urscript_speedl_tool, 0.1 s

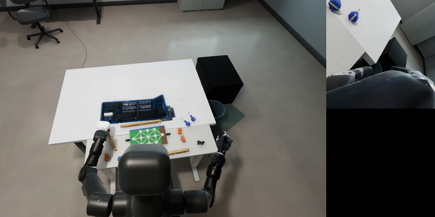R 430 1102 554, -16 37 92, 54 -74 39, 29, tips -33 86 168, -36 139 179, -33 94 115, -52 94 112, -70 99 108. L -405 1174 607, -7 99 12, -3 -13 99, 14, tips 4 93 163, 5 134 174, 14 99 111, 32 102 111, 50 107 111. Camera 1237, 1 82 57, 100 -2 0

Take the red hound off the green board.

speedl(in_tool([0.000, 0.000, 0.000, 0.00, 0.00, 0.00]), a=5) # right
rq_move(156) # right
set_thumb([0.000, 0.000, 0.000]) # right
set_index([0.000, 0.000, 0.000]) # right
set_middle([0.000, 0.000, 0.000]) # right
set_ring([0.000, 0.000, 0.000]) # right
set_little([0.000, 0.000, 0.000]) # right
speedl(in_tool([0.206, 0.002, 0.076, 0.47, -0.20, -0.74]), a=5) # left
rq_move(241) # left
set_thumb([0.000, 0.000, 0.000]) # left
set_index([0.000, 0.000, 0.000]) # left
set_middle([0.000, 0.000, 0.000]) # left
set_ring([0.000, 0.000, 0.000]) # left
set_little([0.000, 0.000, 0.000]) # left
